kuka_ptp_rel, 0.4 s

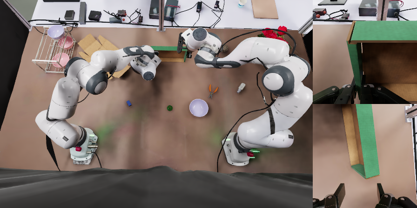R joints -8 27 42 -109 -50 141 -19, 614 -191 197, 40 0 -91, 91 -11 40, 60. L joints -36 47 -5 -93 105 144 -130, 655 84 55, 82 0 -57, 0 -100 0, 10. Camera -147 4 1219, 32 2 -95, 3 -100 -1

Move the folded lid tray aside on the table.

R: PTP_REL {A1 1.04, A2 8.90, A3 2.79, A4 13.16, A5 6.74, A6 -11.58, A7 -9.22}
R: GRIP(64.3)
L: PTP_REL {A1 0.04, A2 -0.04, A3 0.00, A4 -0.05, A5 0.04, A6 0.03, A7 -0.02}
L: GRIP(0.0)
